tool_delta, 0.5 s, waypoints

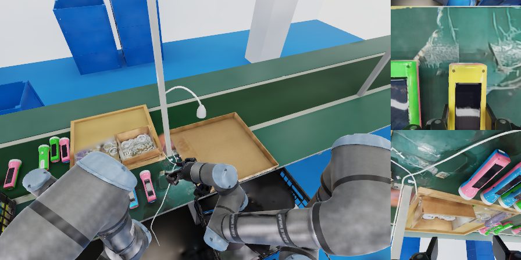R -89 755 496, -64 61 47, -62 -4 -79, 67. L -522 915 374, -2 100 5, -92 0 -39, 41. Camera 962, 1 72 70, 100 -1 0

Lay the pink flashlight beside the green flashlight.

R500500500500500500499 L501501521500501500519
